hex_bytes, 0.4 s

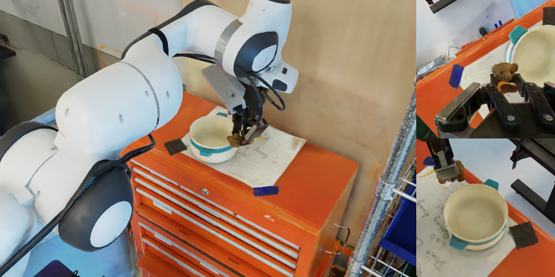R 74 696 778, -13 99 0, -43 -6 90, 37. Camera 798, 0 67 74, 100 0 0

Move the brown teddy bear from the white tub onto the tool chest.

70C5E58267F77ED80AFEB
